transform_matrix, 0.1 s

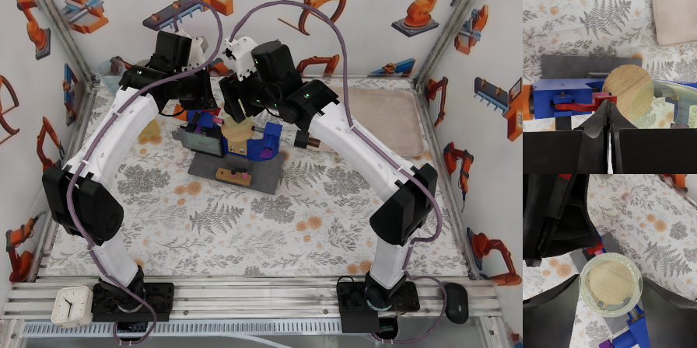R 389 44 309, 61 61 -51, 70 -72 -1, 61. L 416 107 264, 59 -41 -70, -22 -91 35, 0. Camera -172 7 954, 49 -2 -87, -1 -100 2
right matrix: 0.372 0.698 0.612 0.389 0.347 -0.716 0.606 0.044 0.861 -0.013 -0.508 0.309; gripper: 0.061
left matrix: 0.776 -0.217 0.592 0.416 0.054 -0.913 -0.405 0.107 0.628 0.346 -0.697 0.264; gripper: 0.000

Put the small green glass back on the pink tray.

right matrix: 0.364 0.697 0.618 0.391 0.346 -0.717 0.604 0.043 0.864 -0.006 -0.503 0.312; gripper: 0.020
left matrix: 0.785 -0.212 0.582 0.416 0.050 -0.915 -0.400 0.108 0.618 0.343 -0.708 0.261
